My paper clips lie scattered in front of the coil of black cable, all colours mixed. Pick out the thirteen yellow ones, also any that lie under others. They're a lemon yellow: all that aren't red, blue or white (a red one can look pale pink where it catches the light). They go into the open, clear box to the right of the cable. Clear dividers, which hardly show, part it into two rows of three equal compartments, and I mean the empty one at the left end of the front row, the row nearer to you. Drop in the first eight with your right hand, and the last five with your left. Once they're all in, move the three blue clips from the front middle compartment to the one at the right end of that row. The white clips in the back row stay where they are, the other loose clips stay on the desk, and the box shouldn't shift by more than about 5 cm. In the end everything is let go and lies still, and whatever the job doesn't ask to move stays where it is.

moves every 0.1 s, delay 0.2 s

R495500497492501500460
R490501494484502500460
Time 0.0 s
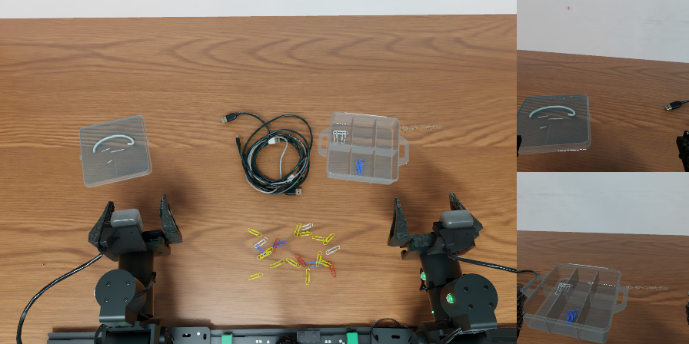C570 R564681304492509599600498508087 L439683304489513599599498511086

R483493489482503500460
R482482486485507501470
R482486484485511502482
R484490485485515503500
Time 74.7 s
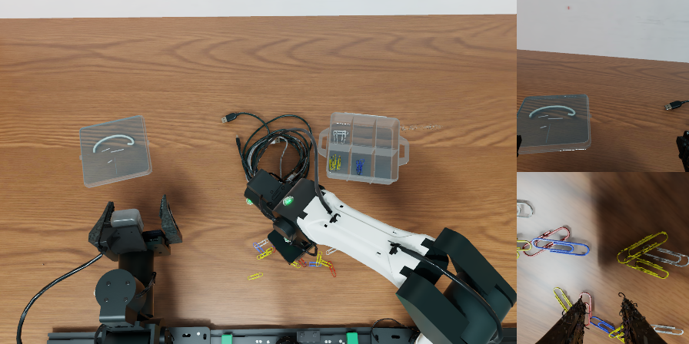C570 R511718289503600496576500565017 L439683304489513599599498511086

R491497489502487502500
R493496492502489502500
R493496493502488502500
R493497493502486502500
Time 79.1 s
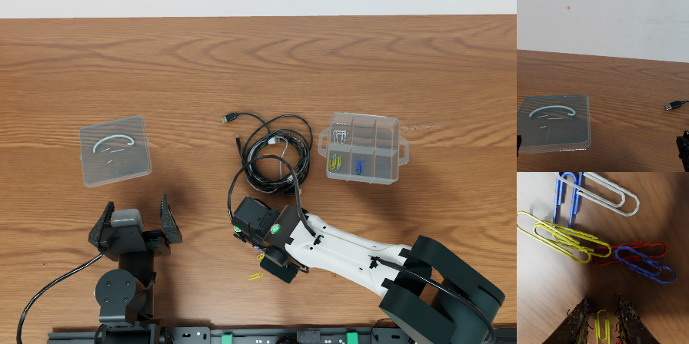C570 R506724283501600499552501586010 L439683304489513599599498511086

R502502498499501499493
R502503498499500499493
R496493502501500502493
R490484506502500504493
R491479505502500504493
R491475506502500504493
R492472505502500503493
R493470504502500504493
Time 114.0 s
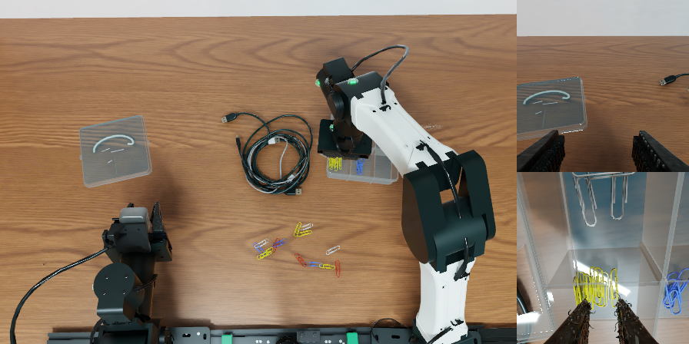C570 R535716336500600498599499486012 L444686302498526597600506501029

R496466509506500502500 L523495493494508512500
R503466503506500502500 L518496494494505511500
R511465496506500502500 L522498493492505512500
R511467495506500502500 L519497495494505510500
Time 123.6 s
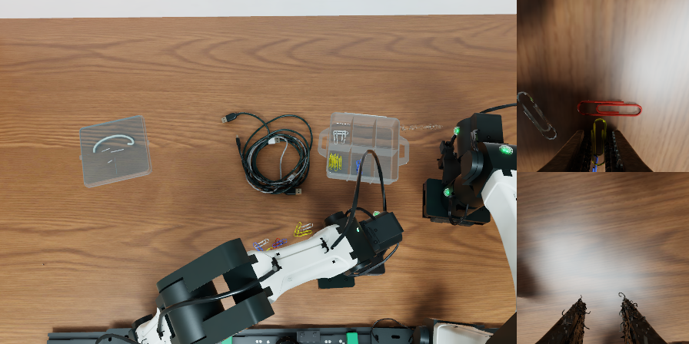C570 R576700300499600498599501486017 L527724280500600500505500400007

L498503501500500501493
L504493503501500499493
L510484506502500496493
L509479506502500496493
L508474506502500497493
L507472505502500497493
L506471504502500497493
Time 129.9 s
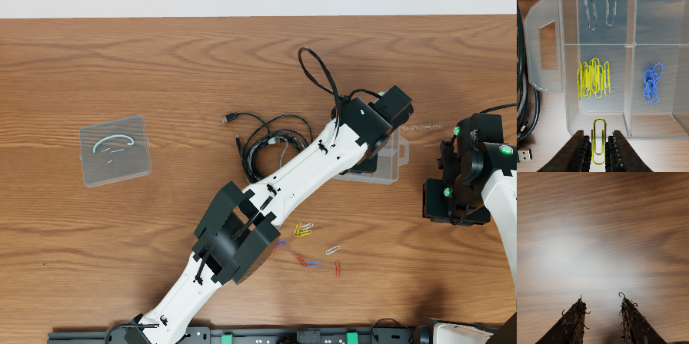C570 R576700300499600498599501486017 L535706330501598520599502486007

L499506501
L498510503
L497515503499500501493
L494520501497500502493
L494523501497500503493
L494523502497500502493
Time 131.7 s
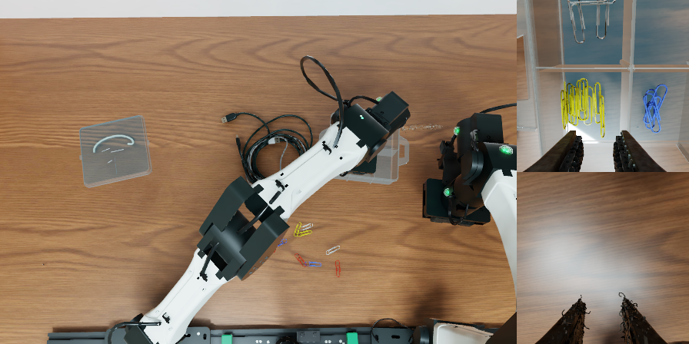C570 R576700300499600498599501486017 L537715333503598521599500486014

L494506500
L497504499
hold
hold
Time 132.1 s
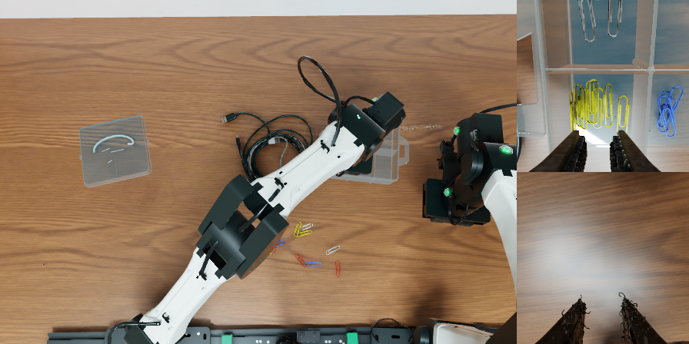C570 R576700300499600498599501486017 L535716333501598520599502486012

hold
L501498500
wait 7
L504492505502499498500
L507485510504499496500
L507476511504499496500
L507468511503500496500
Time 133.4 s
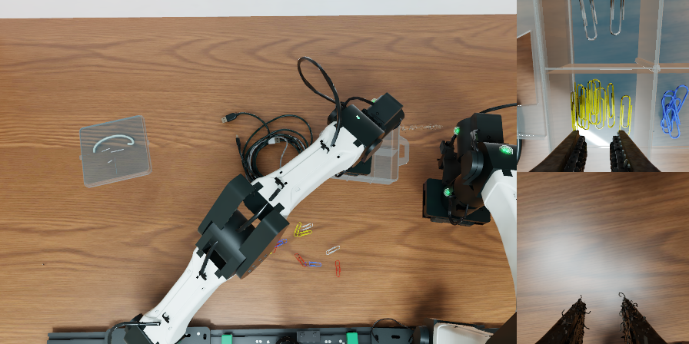C570 R576700300499600498599501486017 L534717333501598520599502485012

L505466507502500497500
L504469503
L496480493500507500500
L490487485498514502500
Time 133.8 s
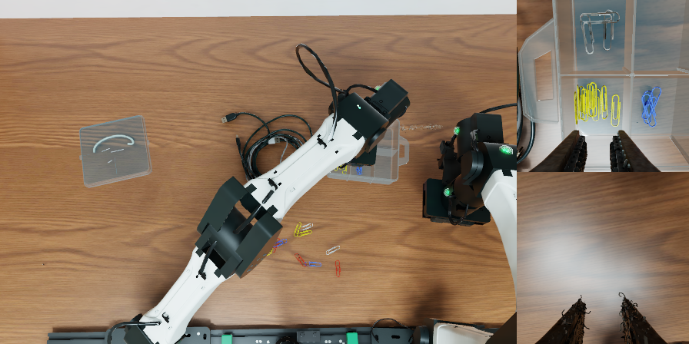C570 R576700300499600498599501486017 L535707335503598522599500486012

L481490474497518502500
L478484469499519500500
L478481470500517499500
L477484470500517499506
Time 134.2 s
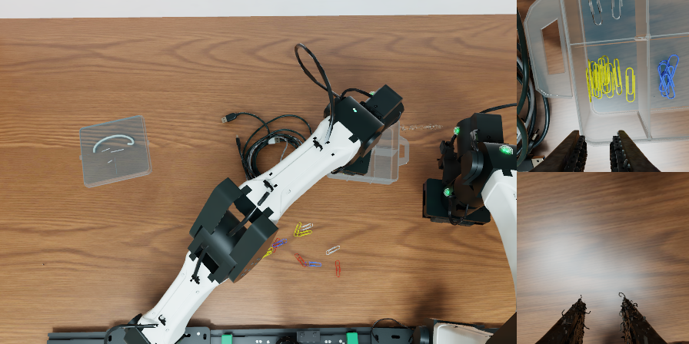C570 R576700300499600498599501486017 L532709330501599517597503477012

L477491468499517500506
L477495467498517501500
L477496467499517500500
L478497467499518500500
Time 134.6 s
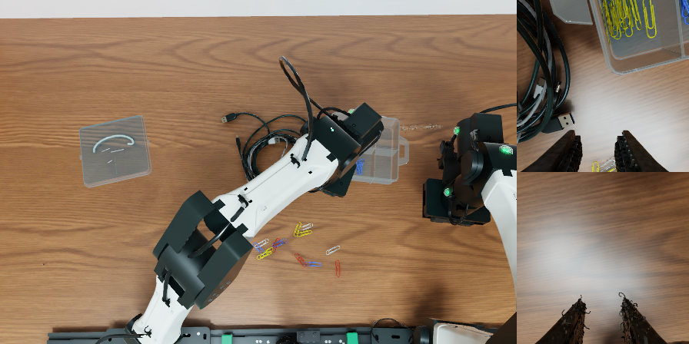C570 R576700300499600498599501486017 L523707320503599514592503461017

L479497467499518500500
L480500467499518500500
L480503466498518500500
L480504466498518500500
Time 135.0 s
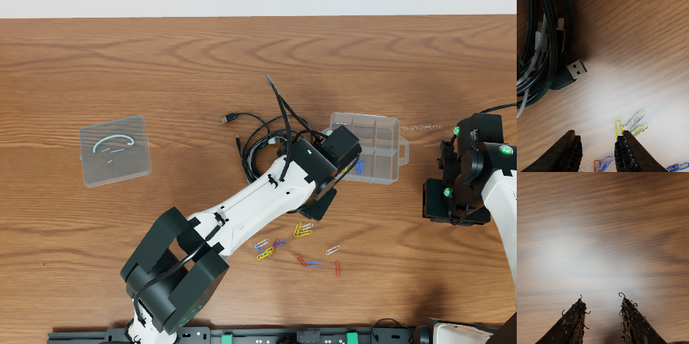C570 R576700300499600498599501486017 L513709309502599510584504445017

L482506467498519500500
L483507468498519500500
L485508470499518500500
L492504479499513499500
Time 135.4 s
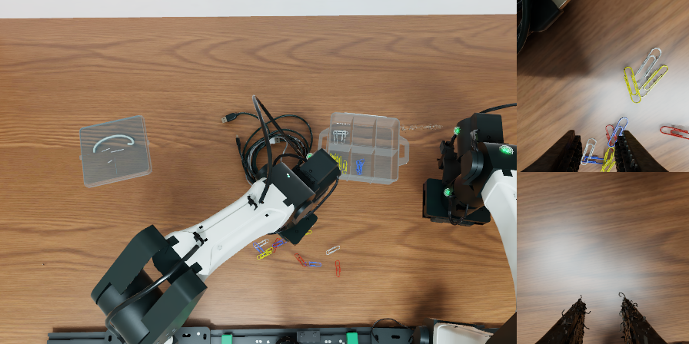C570 R576700300499600498599501486017 L504713299501600506574503433017

L495503483499513499500
L496504485499512499500
L495505484499513500500
L496503486499512499500
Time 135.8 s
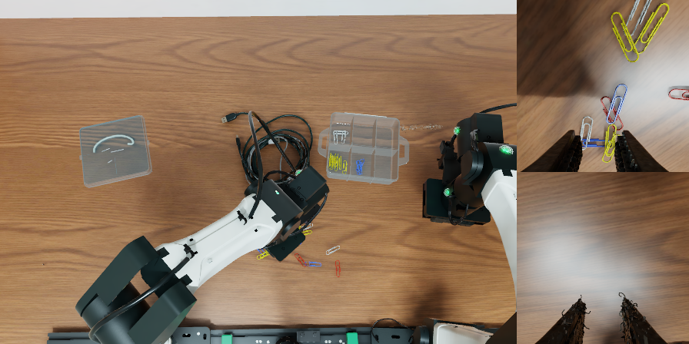C570 R576700300499600498599501486017 L500716293500600504566503425017

L498502488500510499500
L501499492500507498500
L501499492500509499500
L501500492499510499500
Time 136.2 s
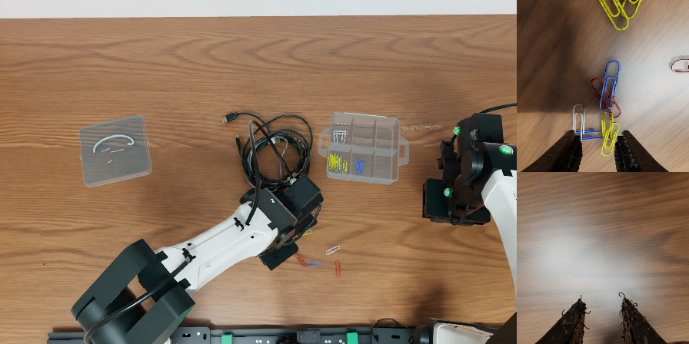C570 R576700300499600498599501486017 L497719289499600501557502418017

L500502491499512499500
L500503491499513500500
L501502492499511500500
L502500494499508499500
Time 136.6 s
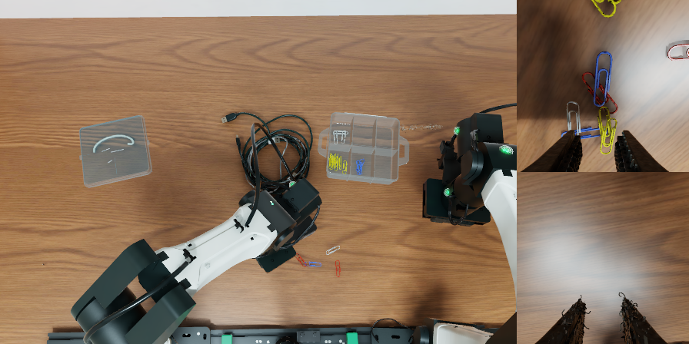C570 R576700300499600498599501486017 L496720288498600500550501414017

L502500495500505499500
L502500495500503499500
L502500495
L502499496
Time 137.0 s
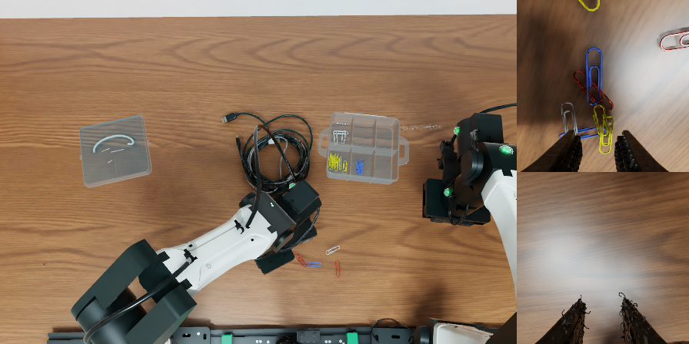C570 R576700300499600498599501486017 L496720287498600500545501411017

L502498497
L502498498
L502498499
L501498500
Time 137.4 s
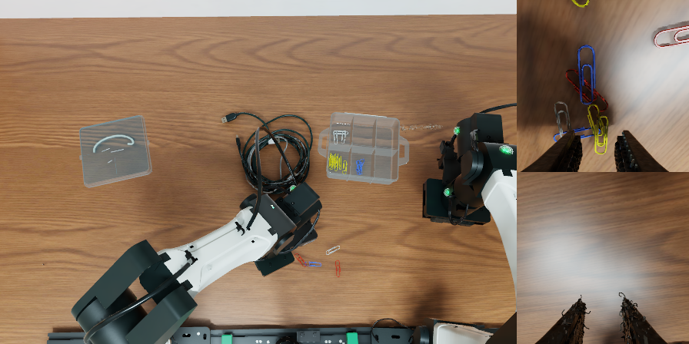C570 R576700300499600498599501486017 L496721286498600499543501410017

hold
hold
hold
hold
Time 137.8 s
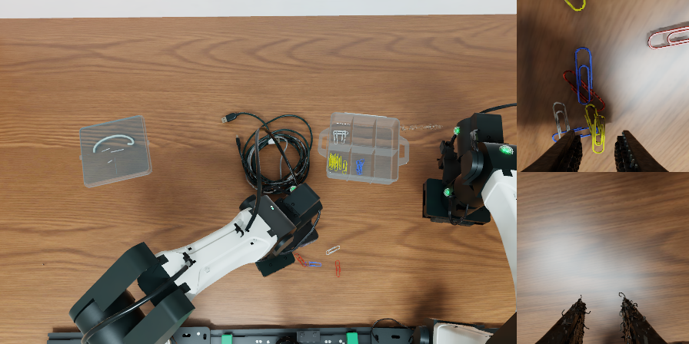C570 R576700300499600498599501486017 L496720286499600500543501410017

L501500500
L503500501
L503502501
L503505501
L502507501
L500508500
L498509498
L498510498498499502500
L498509498498499502500
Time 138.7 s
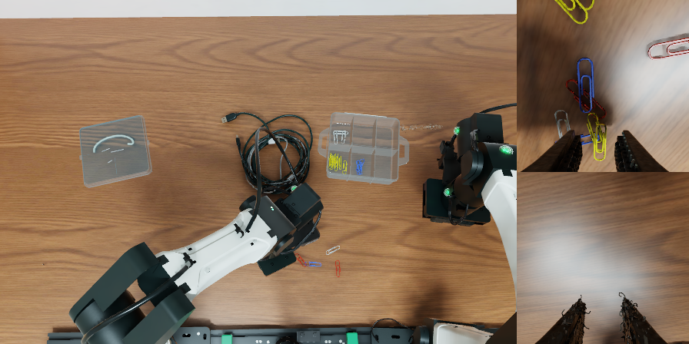C570 R576700300499600498599501486017 L498720287500600501543501410017

L498509498498499502500
L498508498498499502500
L498508498498499503500
L498508498498499503500
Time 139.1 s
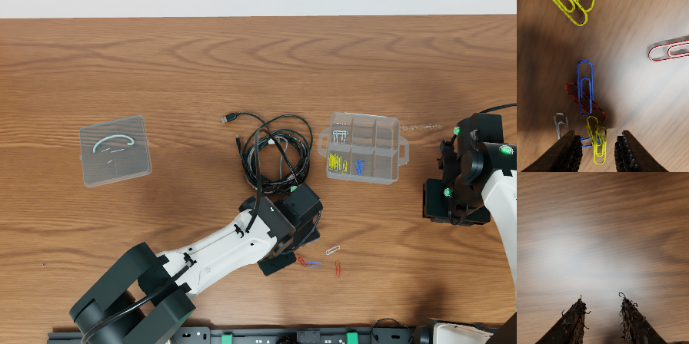C570 R576700300499600498599501486017 L498721287501600502543501410017

L498508498498499503500
L498505499
L499502500
hold
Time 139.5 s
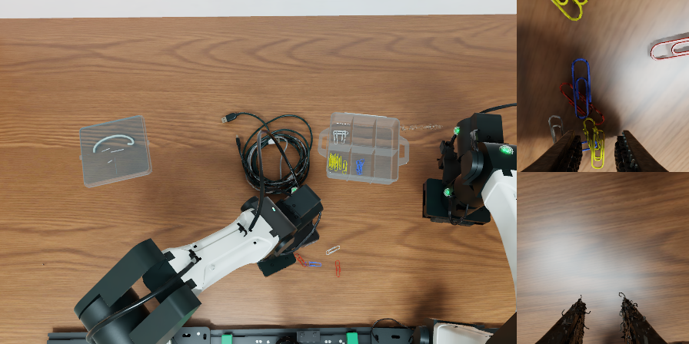C570 R576700300499600498599501486017 L497722286499600500543501410017

hold
hold
hold
hold
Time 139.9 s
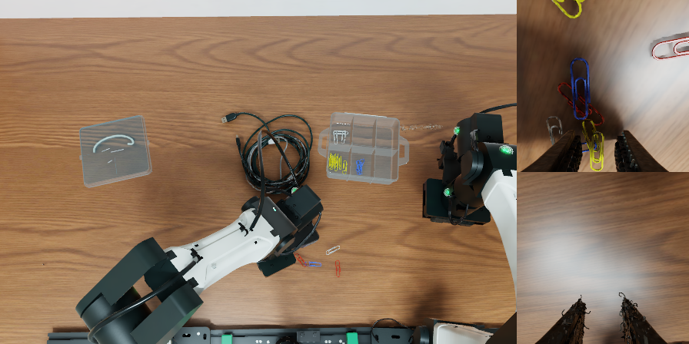C570 R576700300499600498599501486017 L497723286499600500543500410017

L500500501500500500488
L500500501500500500488
hold
hold
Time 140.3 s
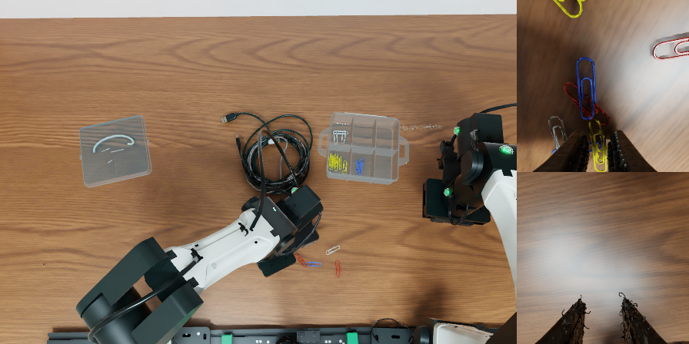C570 R576700300499600498599501486017 L497723286499600500543500410009

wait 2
L506492505502500498500
L511484509503500495500
L510482509503500496500
L508481507503500496500
L503481502501500498493
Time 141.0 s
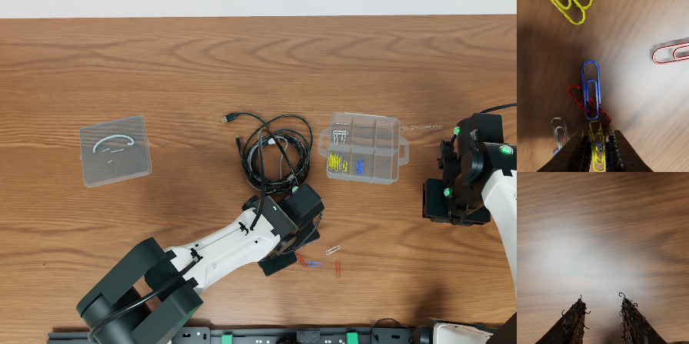C570 R576700300499600498599501486017 L498722287499600500543501410008

L501478500501500499493
L503480502502500498493
L504484503503500496493
L505487504503500496493
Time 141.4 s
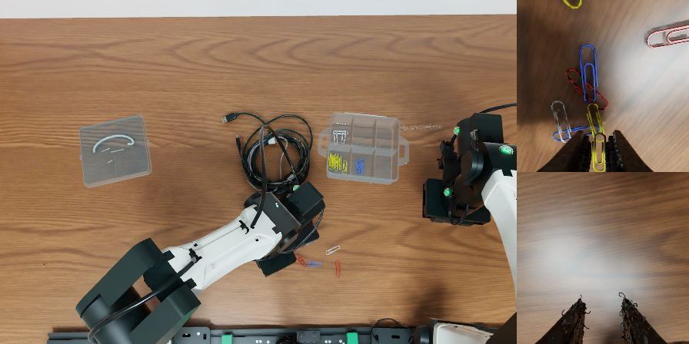C570 R576700300499600498599501486017 L496720286496600497544500410007

L504488504503500496493
L504488504503500496493
L504488504503500496493
L505488503503500496493
L505489503503500497493
L504491503502500497493
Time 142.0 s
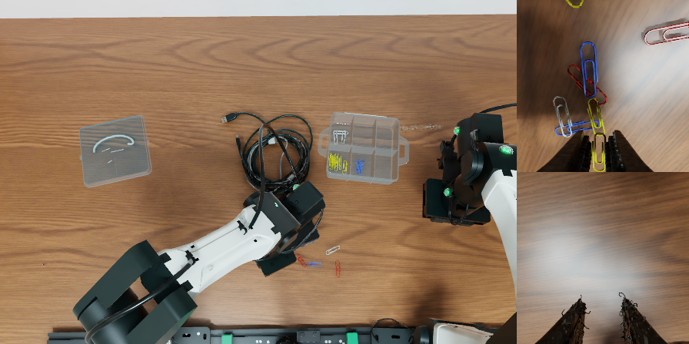C570 R576700300499600498599501486017 L497719286496600498544500410007

L503494503
L502496502
L502498501
hold
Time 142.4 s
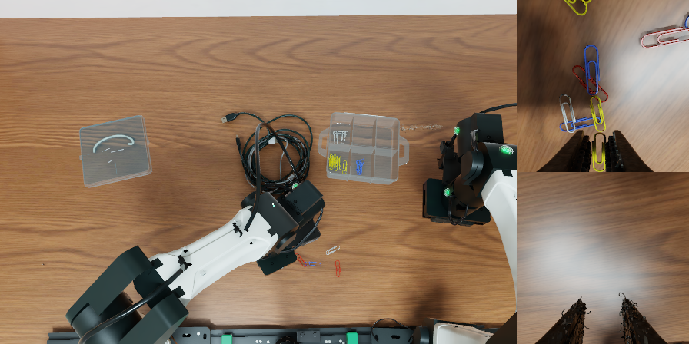C570 R576700300499600498599501486017 L497717286499600500543500410007

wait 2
L506494507501492499493
L511489514502484498493
L518486523503480498493
L520488529503478499493
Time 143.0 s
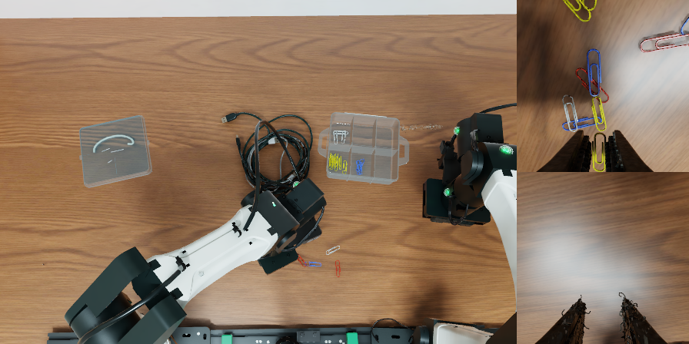C570 R576700300499600498599501486017 L499714287500600501546501411007

L518494530501479501493
L517498532501479501493
L517499534501479502493
L518500535502479502493
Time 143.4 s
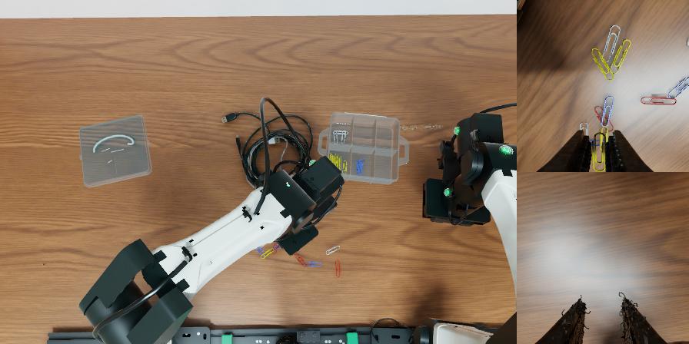C570 R576700300499600498599501486017 L507708296504600505561501421007

L519502537502479502493
L518504538502479502493
L517506538502479502493
L517508539502479502493
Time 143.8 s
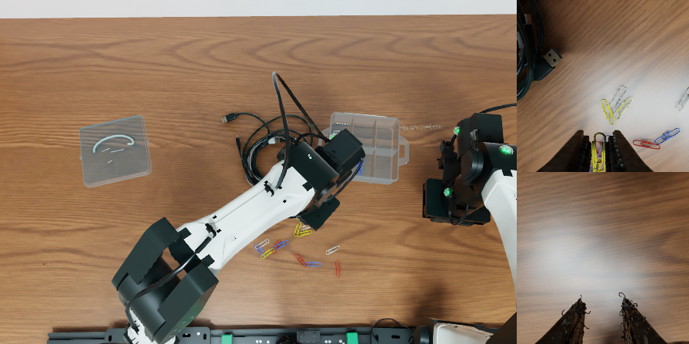C570 R576700300499600498599501486017 L515704305506600507573501432007

L518510539503478502493
L518511539503478502493
L517515539502477503493
L516518539502477503493
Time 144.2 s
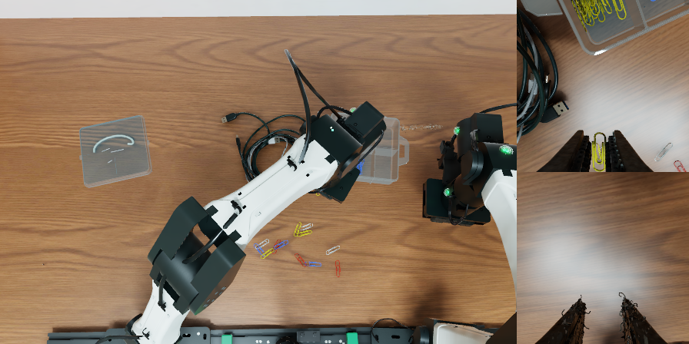C570 R576700300499600498599501486017 L524702317506599511584500446007

L513520536503479502493
L508526529503478502493
L503527522503478503493
L499528518502479503493
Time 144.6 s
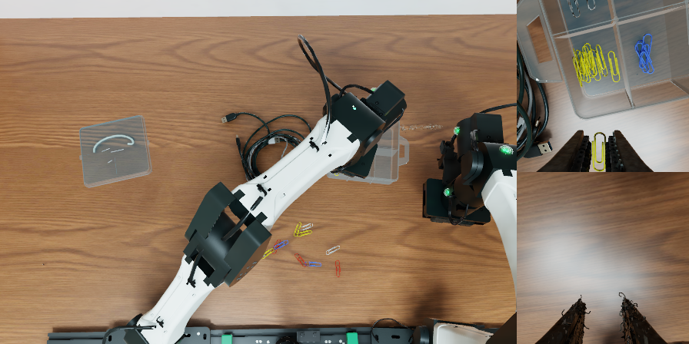C570 R576700300499600498599501486017 L534703329506599515594499466007

L496529513501485504493
L495528510501490504493
L495526510501494503493
L494524508501496504493
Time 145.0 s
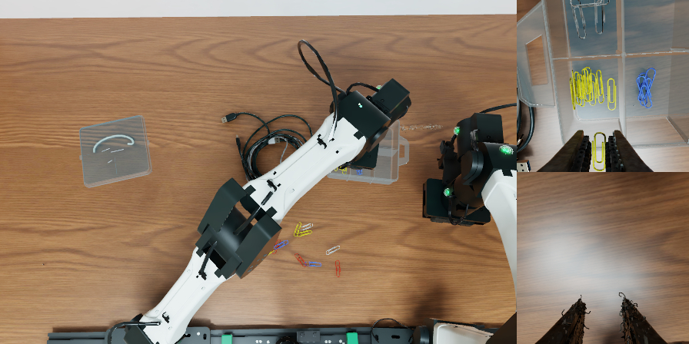C570 R576700300499600498599501486017 L536707332504598517598499481007

L491527506500497505493
L490530505499497506493
L489532505499497506493
L488532504498497506493
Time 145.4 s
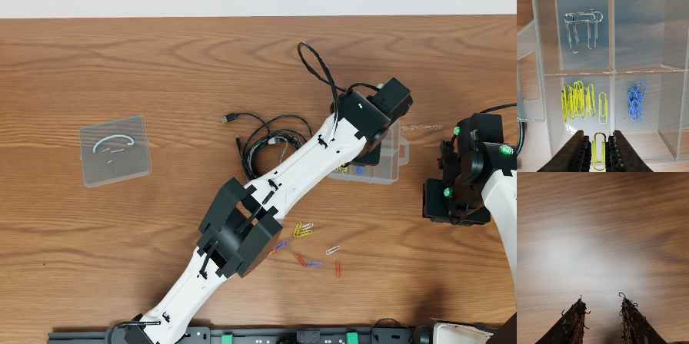C570 R576700300499600498599501486017 L538708335507598520598496483007

L487533502498497507493
L486531502497497507514
L486529502497497507505
L486528502497498507500
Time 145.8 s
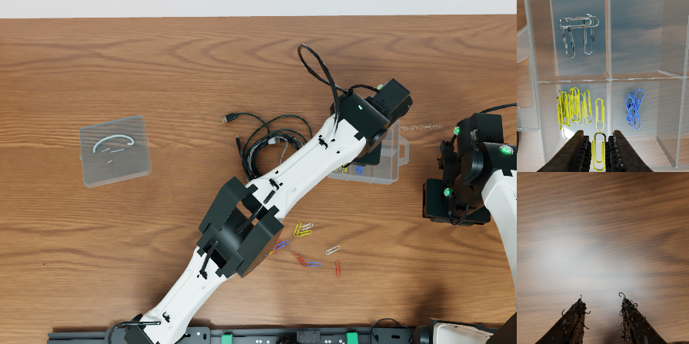C570 R576700300499600498599501486017 L539709335508597521598495483008

L486527502497498507500
L487527501498498507500
L488523501498498506500
L492514501499499504500
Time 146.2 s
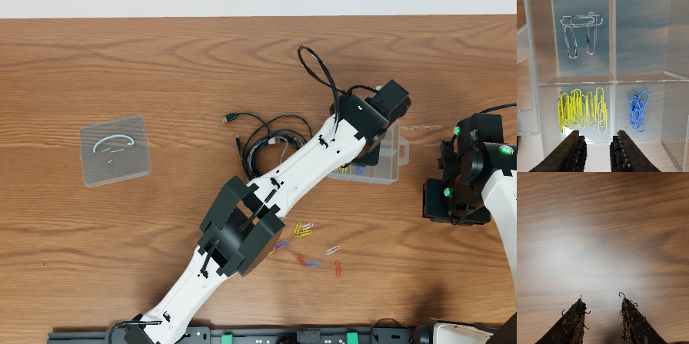C570 R576700300499600498599501486017 L538711335506598520599497484012

L497505501
hold
hold
hold
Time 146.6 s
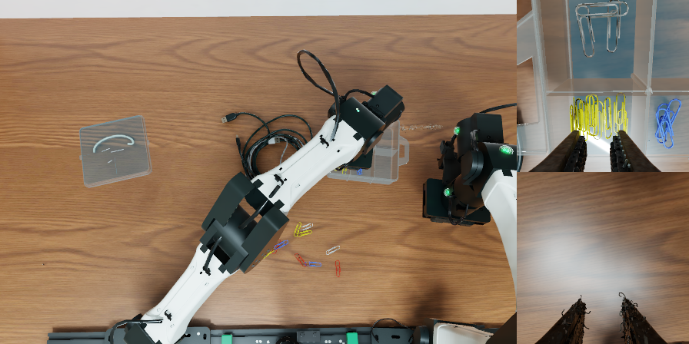C570 R576700300499600498599501486017 L535716336501598519599501485012

hold
hold
hold
L501498500
L501498500
hold
L501498500
L501498500
L501498500
L501498500
L501498500
L501498500
L501498500
hold
L501498500
L501498500
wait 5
L504492502502500498500
L506485505504500496500
L506476503504500496500
L505467501503500497500
L505460499503500497500
L507457500504500496500
L502467494502507497500
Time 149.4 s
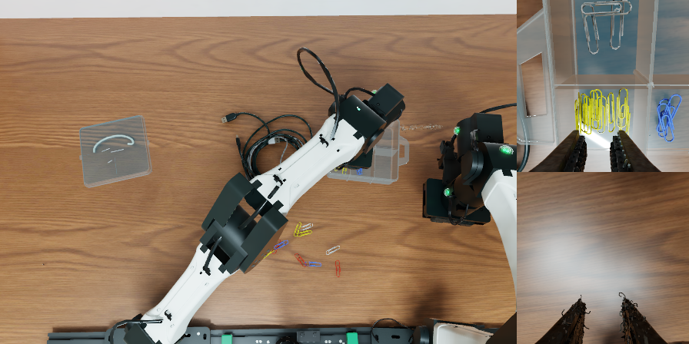C570 R576700300499600498599501486017 L535713335501598519599502485012

L500474490501514498500
L493482479499521500500
L489489471498526502500
L485496463497528503506
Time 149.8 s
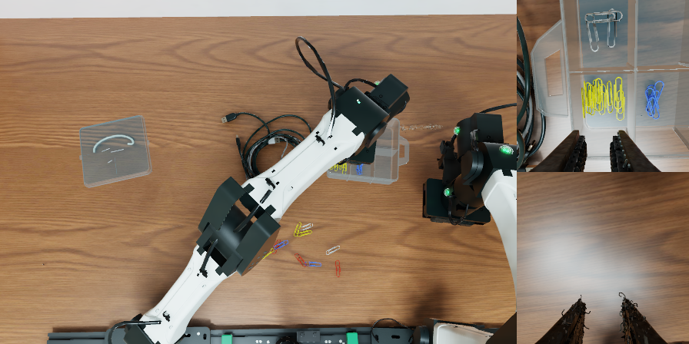C570 R576700300499600498599501486017 L534706335502598520598501483012

L485499459497529503506
L485503456496529503500
L484505456496529502500
L484508457496529502500
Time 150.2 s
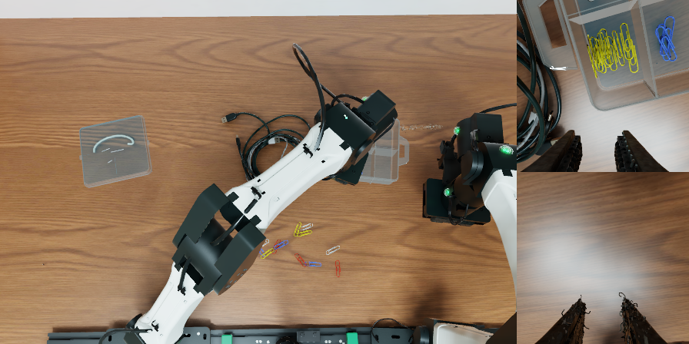C570 R576700300499600498599501486017 L528706324503599516591504458017

L483510458496529502500
L485513459496529502500
L487514463496528502500
L491510472497522501500
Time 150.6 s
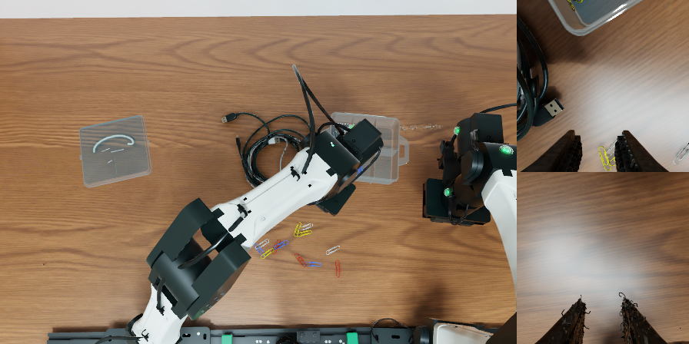C570 R576700300499600498599501486017 L522709312503599510577504436017

L493509477497521501500
L494509480498520501500
L495509480497519501500
L497505484498515500500
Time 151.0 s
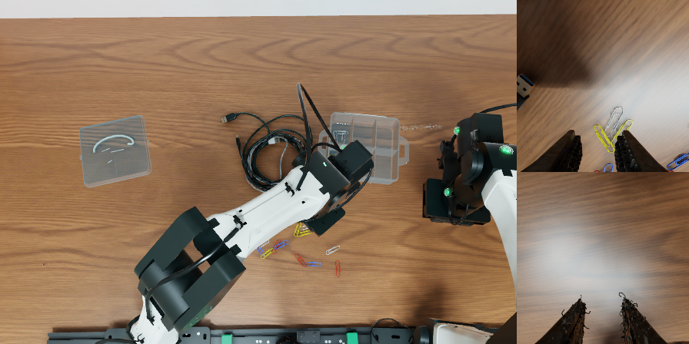C570 R576700300499600498599501486017 L518714304501600506562504422017

L498504487498514499500
L498504488498514499500
L498505487498515500500
L498505487497515500500
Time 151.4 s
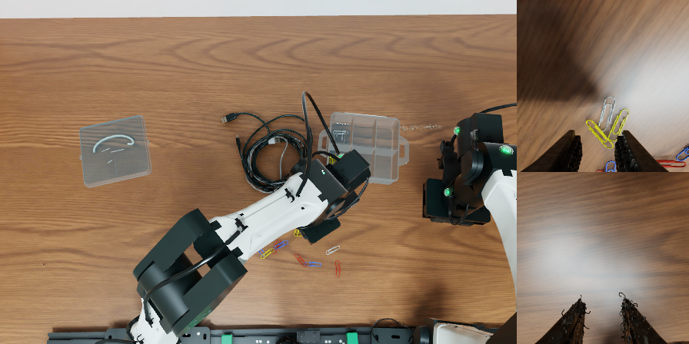C570 R576700300499600498599501486017 L517717301500600504552504415017

L499504489498512500500
L499505489497515500500
L498507489496518501500
L498507489496518501500
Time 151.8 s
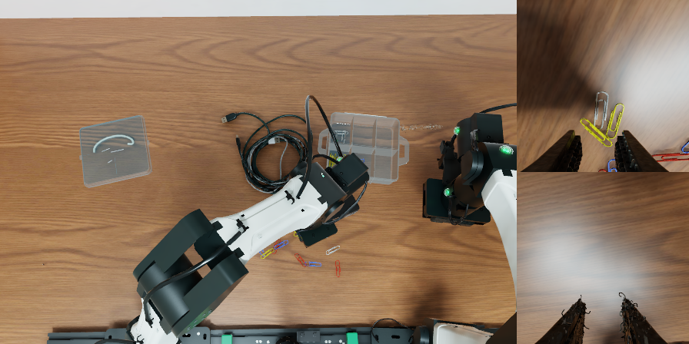C570 R576700300499600498599501486017 L516718300499600503542503409017

L498507489497514501500
L498507489497509501500
L498507490497506501500
L497507490497504501500
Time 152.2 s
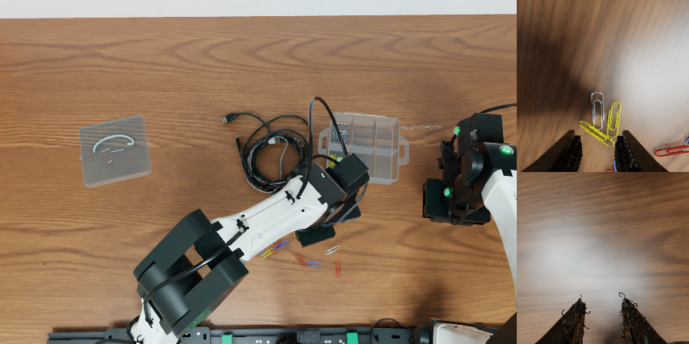C570 R576700300499600498599501486017 L516718299500600502530502405017

L497507491497504501500
L498506492497503501500
L500503496
L500502498
